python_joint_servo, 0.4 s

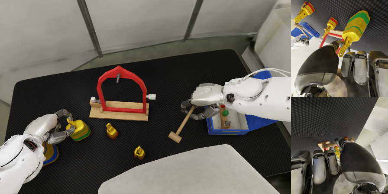R joints 127 -49 -71 100 -80 -18 20, 405 -181 120, -14 33 -93, -86 -50 -5, 7, tips -39 -88 194, -36 -101 194, -20 -77 99, -1 -80 93, 17 -86 82. L joints 86 -75 -20 103 -74 -9 -10, 470 260 123, 17 -51 -84, 95 30 1, 15, tips -43 84 194, -42 109 194, -21 76 101, -1 78 95, 16 83 83. Camera 176 45 780, 46 -11 -88, -23 -97 0
right.servo_j([2.209, -0.852, -1.237, 1.753, -1.388, -0.323, 0.350])
right.gripper.move(0.007)
right.move_thumb(-0.039, -0.088, 0.194)
right.move_index(-0.036, -0.101, 0.194)
right.move_middle(-0.020, -0.077, 0.099)
right.move_ring(-0.001, -0.080, 0.093)
right.move_little(0.017, -0.086, 0.082)
left.servo_j([1.503, -1.308, -0.353, 1.794, -1.296, -0.156, -0.176])
left.gripper.move(0.015)
left.move_thumb(-0.043, 0.084, 0.194)
left.move_index(-0.042, 0.109, 0.194)
left.move_middle(-0.021, 0.076, 0.101)
left.move_ring(-0.001, 0.078, 0.095)
left.move_little(0.016, 0.083, 0.083)

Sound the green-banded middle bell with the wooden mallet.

right.gripper.move(0.000)
left.servo_j([1.493, -1.299, -0.357, 1.781, -1.294, -0.168, -0.167])
left.gripper.move(0.000)
left.move_index(-0.042, 0.108, 0.194)
